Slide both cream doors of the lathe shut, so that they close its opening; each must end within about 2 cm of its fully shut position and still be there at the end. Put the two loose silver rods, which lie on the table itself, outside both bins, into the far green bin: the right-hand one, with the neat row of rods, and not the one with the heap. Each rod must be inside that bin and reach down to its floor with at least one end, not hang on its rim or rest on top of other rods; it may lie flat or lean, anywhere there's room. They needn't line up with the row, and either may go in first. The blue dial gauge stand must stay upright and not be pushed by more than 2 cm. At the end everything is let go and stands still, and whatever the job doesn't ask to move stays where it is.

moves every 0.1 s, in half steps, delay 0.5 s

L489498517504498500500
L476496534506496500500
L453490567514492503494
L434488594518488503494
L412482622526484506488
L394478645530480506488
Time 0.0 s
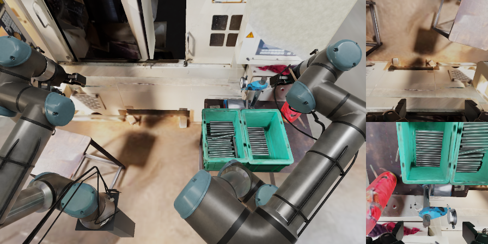C557 R600660394498588548400499497088 L399661392500589546400500500088

L383476659534478508487
L374474668536478508489
L372474672536478508487
L370474672536478508490
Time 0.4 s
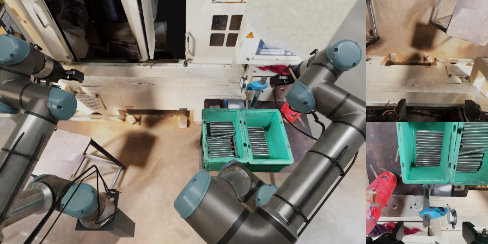C557 R600660394498588548400499497088 L394661399498587550400499497086

L370474674536476508487
L370474674536476508489
L370474674536476508487
L370474674538476507489
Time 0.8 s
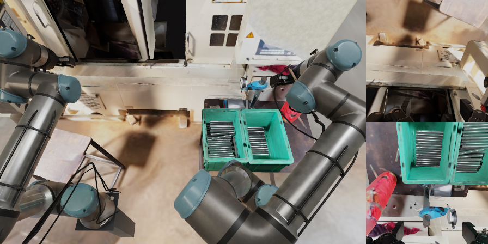C557 R600660394498588548400499497088 L379658420490578562401497487073

L370474674538478507487
L370474674538478507490
L372482672534478508488
L376488672532480508490
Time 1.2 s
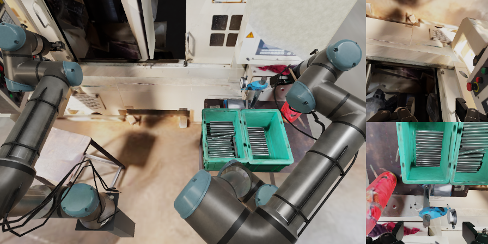C557 R600660394498588548400499497088 L364655441481568571403497477062

L389510667526484506489
L401528662520488503491
L416544647512492503490
L429552634506496502492
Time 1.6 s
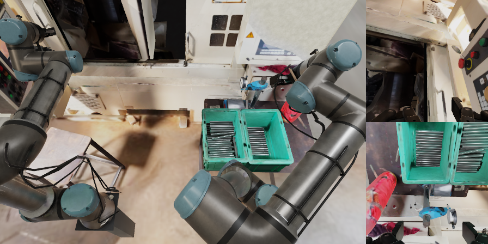C557 R600660394498588548400499497088 L349652462472556578405498468051

L444550611504498500493
L458546591502498500495
L467538574502500500495
L474532560
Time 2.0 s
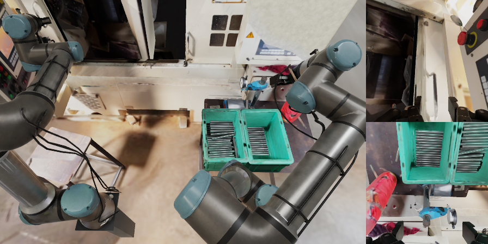C557 R600660394498588548400499497088 L337653480466548581407500462043

L481522543
L488514527
L493508516
L495504508
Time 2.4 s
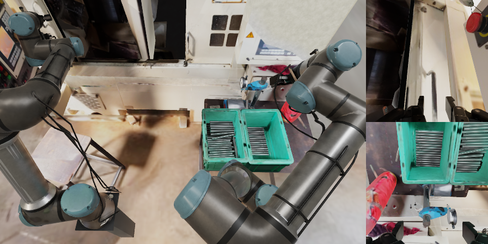C557 R600660394498588548400499497088 L330659494465546582408500461036

L498500504
hold
hold
L504500500500500500487
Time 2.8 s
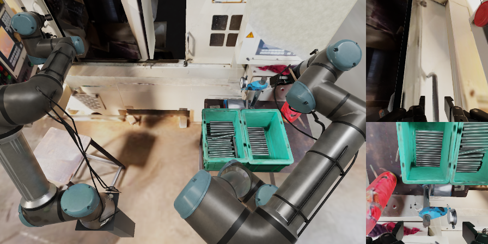C557 R600660394498588548400499497088 L328662500465545582408500461033

L508500501500500500487
L520500501500500500487
L530500500
L550500501500504500495
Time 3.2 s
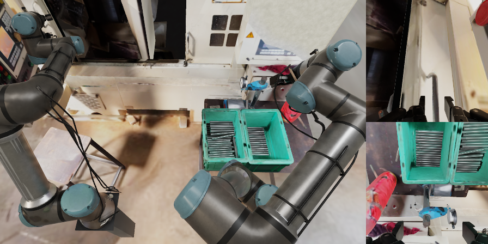C557 R600660394498588548400499497088 L327662500465545582408500461033

L566496500500506500500
L594496502500510500500
L616496504500512500500
L644496504500516500500
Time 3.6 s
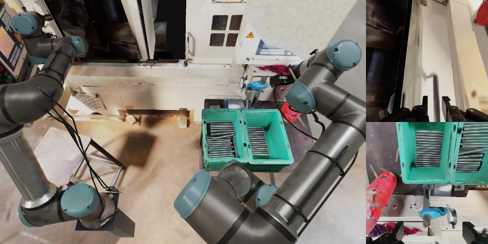C557 R600660394498588548400499497088 L328662501465545582408500461022

L666496505500518500500
L684496504500520500500
L694498503500520500500
L700498503500522500500
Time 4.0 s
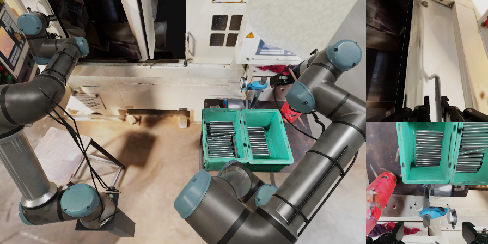C557 R600660394498588548400499497088 L334662500466546582407500462020

L704498502500522500500
L706498502500522500500
L706498502500522500500
L706498502500522500500
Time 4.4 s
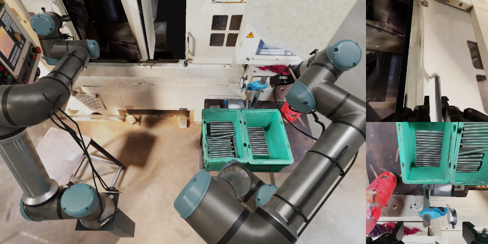C557 R600660394498588548400499497088 L355662501473546585405500470020

L706498502502522500500
L704498502502522498500
L704498502502520498500
L694498501500520498500
